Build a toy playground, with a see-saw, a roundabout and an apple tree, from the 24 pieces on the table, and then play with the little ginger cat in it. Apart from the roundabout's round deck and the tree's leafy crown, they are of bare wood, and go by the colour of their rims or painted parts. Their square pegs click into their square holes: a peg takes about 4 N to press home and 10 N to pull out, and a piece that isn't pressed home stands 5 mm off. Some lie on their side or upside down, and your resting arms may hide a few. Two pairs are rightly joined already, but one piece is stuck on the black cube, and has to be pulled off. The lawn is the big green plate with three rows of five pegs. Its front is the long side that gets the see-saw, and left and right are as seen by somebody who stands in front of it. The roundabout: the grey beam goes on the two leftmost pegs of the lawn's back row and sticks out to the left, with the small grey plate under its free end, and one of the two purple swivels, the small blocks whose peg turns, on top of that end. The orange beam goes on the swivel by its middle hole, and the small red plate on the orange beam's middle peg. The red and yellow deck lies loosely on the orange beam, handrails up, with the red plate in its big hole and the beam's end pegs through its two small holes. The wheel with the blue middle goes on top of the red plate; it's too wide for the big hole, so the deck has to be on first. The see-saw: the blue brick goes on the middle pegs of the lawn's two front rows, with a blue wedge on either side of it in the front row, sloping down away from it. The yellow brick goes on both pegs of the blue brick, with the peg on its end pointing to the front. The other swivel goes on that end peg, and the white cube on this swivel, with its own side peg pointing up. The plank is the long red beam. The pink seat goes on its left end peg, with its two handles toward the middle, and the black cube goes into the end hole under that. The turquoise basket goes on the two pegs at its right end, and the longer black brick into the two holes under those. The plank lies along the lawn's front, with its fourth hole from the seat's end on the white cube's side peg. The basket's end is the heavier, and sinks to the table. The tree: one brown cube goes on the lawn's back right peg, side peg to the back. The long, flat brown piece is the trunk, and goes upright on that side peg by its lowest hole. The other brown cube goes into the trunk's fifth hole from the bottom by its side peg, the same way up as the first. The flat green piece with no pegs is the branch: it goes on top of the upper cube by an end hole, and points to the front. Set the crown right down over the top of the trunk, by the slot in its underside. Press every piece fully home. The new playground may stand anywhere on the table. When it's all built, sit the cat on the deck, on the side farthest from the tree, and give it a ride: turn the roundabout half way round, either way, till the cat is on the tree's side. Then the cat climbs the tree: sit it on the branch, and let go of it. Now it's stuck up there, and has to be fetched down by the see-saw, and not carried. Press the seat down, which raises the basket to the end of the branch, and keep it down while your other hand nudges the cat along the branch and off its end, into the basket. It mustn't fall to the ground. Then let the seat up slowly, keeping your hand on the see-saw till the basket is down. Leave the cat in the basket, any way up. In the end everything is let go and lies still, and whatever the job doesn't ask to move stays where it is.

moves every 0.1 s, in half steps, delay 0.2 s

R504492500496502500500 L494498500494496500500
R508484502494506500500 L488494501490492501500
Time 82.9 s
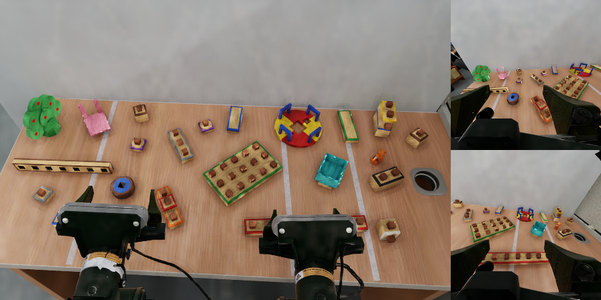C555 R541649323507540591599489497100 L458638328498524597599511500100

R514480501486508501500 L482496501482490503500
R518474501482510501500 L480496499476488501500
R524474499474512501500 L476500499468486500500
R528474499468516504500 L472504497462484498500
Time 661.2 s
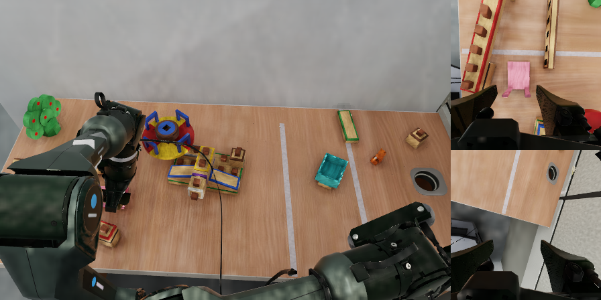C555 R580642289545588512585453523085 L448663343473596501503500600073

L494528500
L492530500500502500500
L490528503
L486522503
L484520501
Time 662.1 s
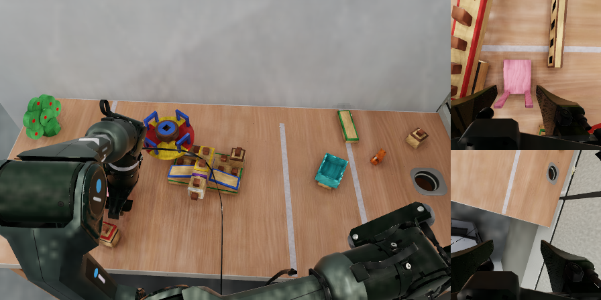C555 R580642289545588512585453523085 L448670343475597501504500600073

L488512501
L488506501
L488502501
L490500501500500502460
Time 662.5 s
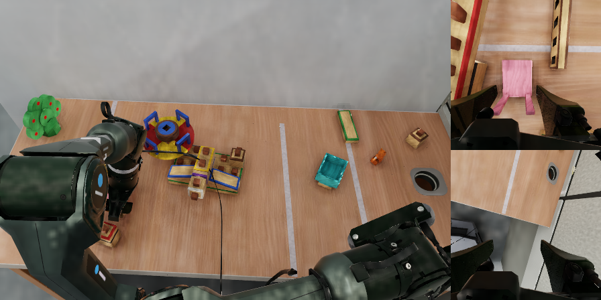C555 R580642289545588512585453523085 L447672343475597501504500600073

L490500499500500502460
L492500498500500502460
L490498499500500502460
L492498500500500502460
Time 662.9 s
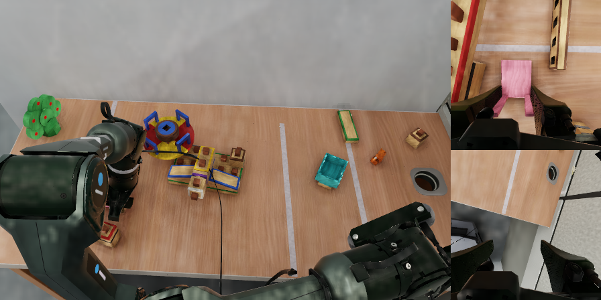C555 R580642289545588512585453523085 L447673343475597502504499600051

L494498500500500502460
hold
hold
hold
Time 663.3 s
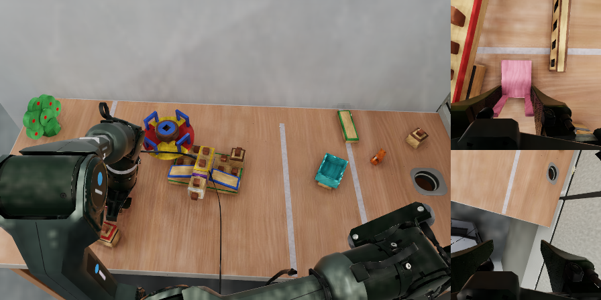C555 R580642289545588512585453523085 L446673343474596502504499600051

hold
L500480500
L500462500502500500490
L496446504510500499490
L492438508516500499490
L481432511520502499490
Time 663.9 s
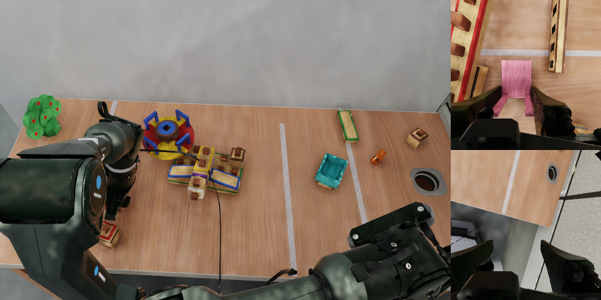C555 R580642289545588512585453523085 L445669343473596503504498600051

L469426512522506499490
L450426509518510501490
L438428503512512503490
L430440496504514506490
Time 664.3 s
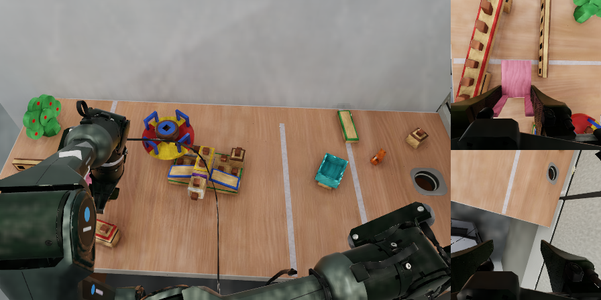C555 R580642289545588512585453523085 L440658345473595514506487599051

L425450492500514506490
L435460491498514504490
L433468487496514502490
L429472482494514502490
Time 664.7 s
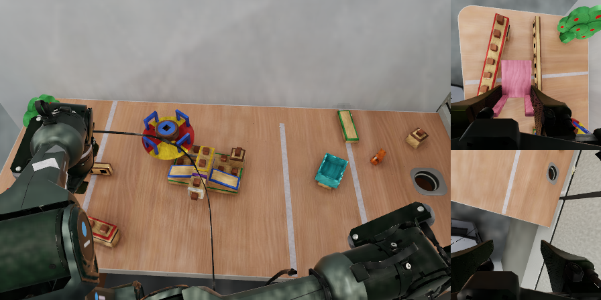C555 R580642289545588512585453523085 L428651343471594517512486598051

L425476480492516502490
L425484474490516501490
L424494472488518501490
L426498470488518499490
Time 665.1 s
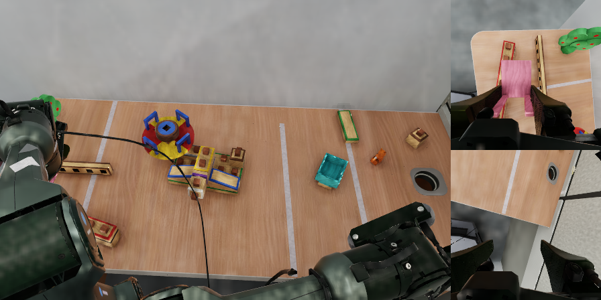C555 R580642289545588512585453523085 L415648339470594514519491598051

L451498481492514498490
L459502482494512498490
L465506484496508498490
L463506484496508498490
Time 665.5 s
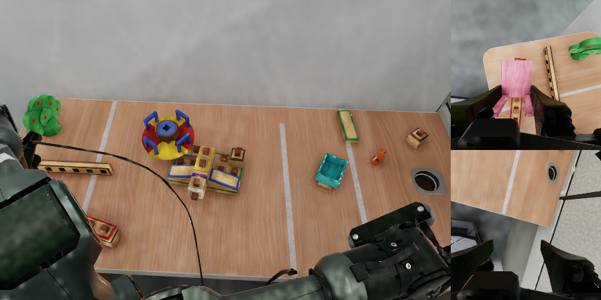C555 R580642289545588512585453523085 L405648334471595510526497597051

L465504488498508498490
L470502496500508500490
L476504499502506500490
L482504503
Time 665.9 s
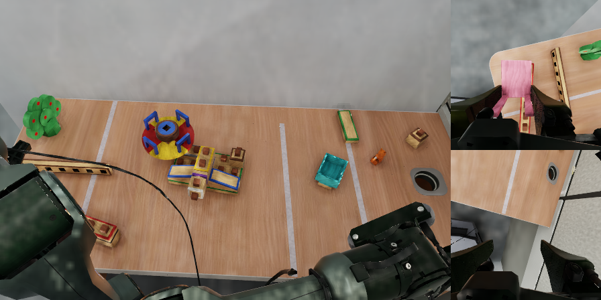C555 R580642289545588512585453523085 L399650329473596507529501596051

L484506505502504502490
L486506505
L486508503502504500490
L486508501
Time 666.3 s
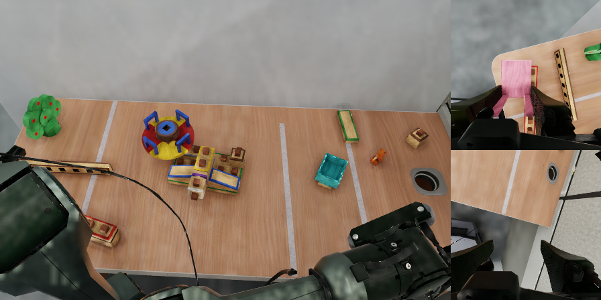C555 R580642289545588512585453523085 L397651328473596507530502595051

L490506503
L494502506
L498500508
L498498508
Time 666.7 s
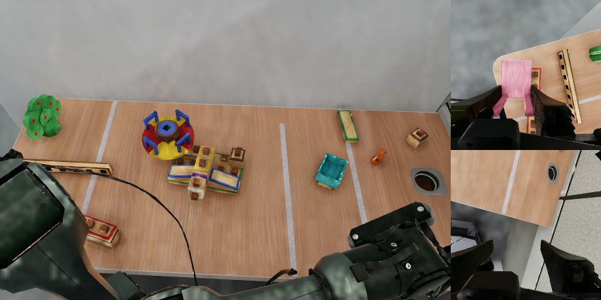C555 R580642289545588512585453523085 L396653327474596506531502595051

L500498508
L500500504
L498500504
L498498502
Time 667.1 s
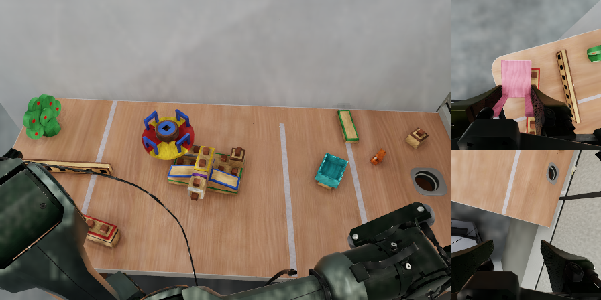C555 R580642289545588512585453523085 L396653328474596508532501595051

hold
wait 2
L499500514
L499500526498502500490
L498502534
